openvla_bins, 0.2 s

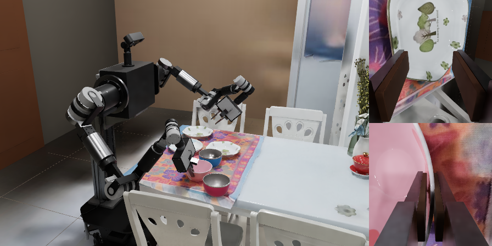R 38 239 1605, 32 79 53, -32 61 -72, 4. L 188 -17 2113, -66 58 47, -67 -74 -1, 33. Camera 836, 0 -94 -34

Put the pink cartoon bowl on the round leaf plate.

128 111 122 128 128 128 0 128 128 128 128 128 128 114
